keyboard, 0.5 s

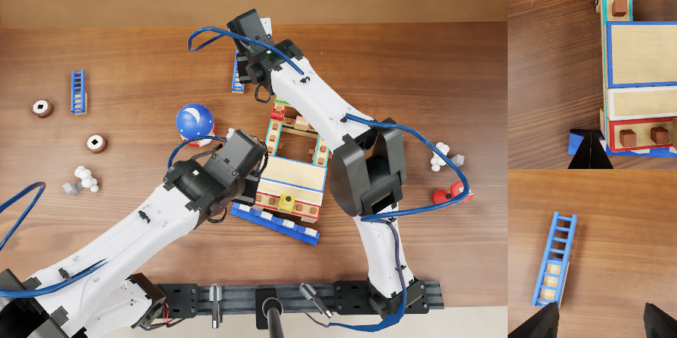R 17 658 476, -1 79 61, 99 -6 9, 56. L -23 655 182, 21 92 32, 96 -12 -27, 0. Camera 780, 0 95 30, 100 0 0

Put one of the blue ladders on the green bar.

R> x1 L> a50 r47 s10 i3 q3 l1 z55
